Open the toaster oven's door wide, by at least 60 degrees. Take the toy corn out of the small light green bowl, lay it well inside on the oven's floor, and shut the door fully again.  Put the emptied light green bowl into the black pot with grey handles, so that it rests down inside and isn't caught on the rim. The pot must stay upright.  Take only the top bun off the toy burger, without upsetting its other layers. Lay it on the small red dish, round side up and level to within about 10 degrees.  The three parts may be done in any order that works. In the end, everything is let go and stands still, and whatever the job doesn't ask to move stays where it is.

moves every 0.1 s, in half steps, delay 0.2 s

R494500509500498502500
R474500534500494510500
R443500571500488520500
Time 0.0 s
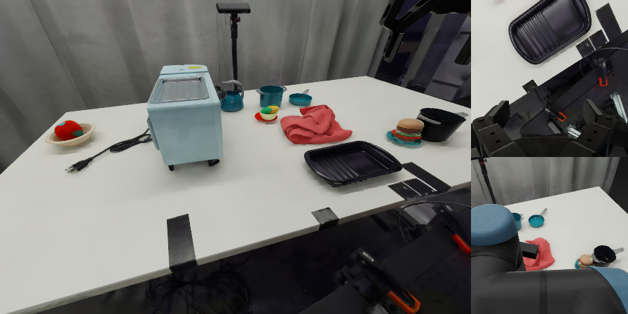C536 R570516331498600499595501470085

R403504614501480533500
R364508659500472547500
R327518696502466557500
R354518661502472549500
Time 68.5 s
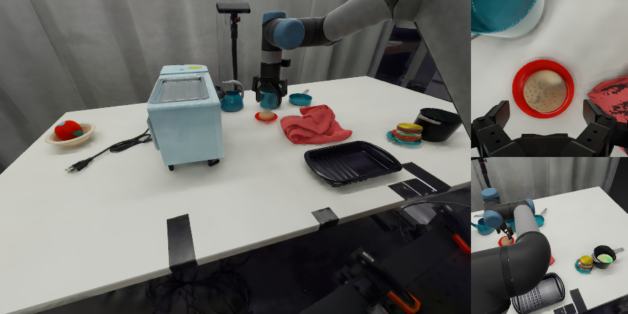C536 R531575445500600499581499441085

R500480500
R500484500
R500488500
R500492500
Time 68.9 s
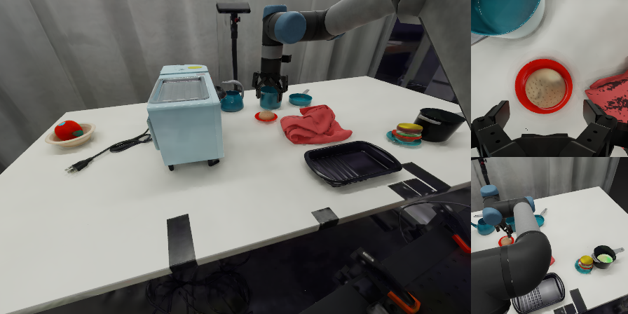C536 R531572445500600499581500441085

hold
hold
hold
R500504500
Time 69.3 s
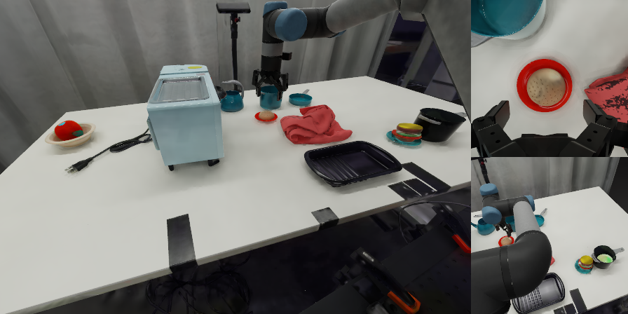C536 R531570445500600500581500441085

R500504500
hold
hold
hold
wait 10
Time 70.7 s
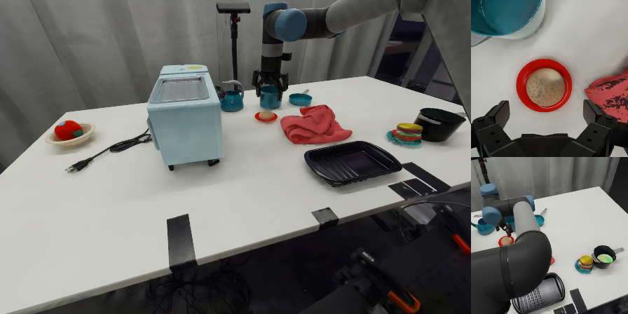C536 R531571445500600500581500441085

hold
hold
hold
hold
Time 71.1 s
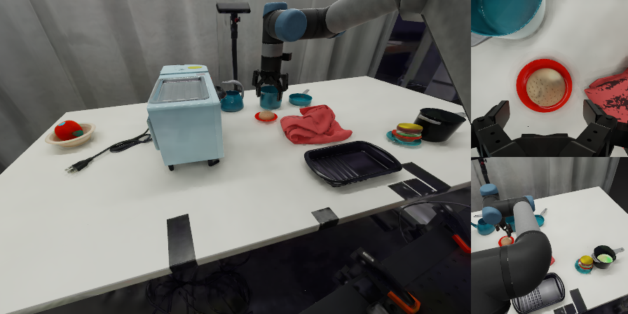C536 R531571445500600500581500441085

hold
hold
hold
hold
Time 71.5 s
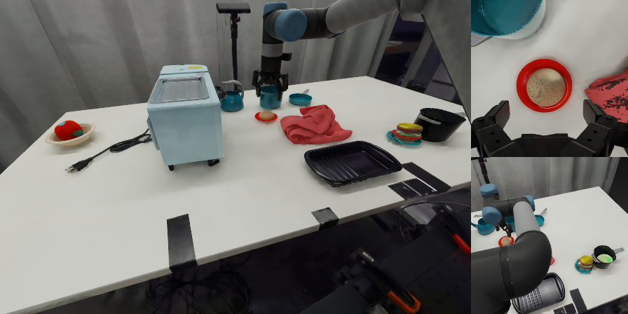C536 R531571445500600500581500441085

hold
hold
hold
hold
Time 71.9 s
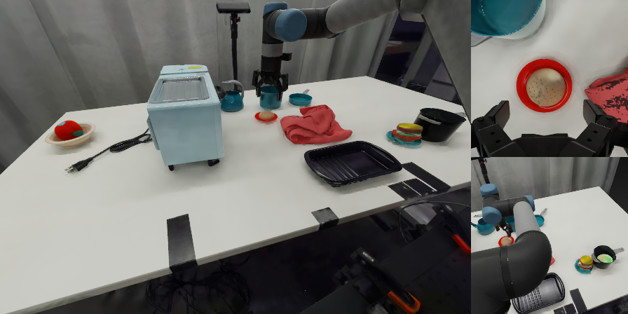C536 R531571445500600500581500441085

done
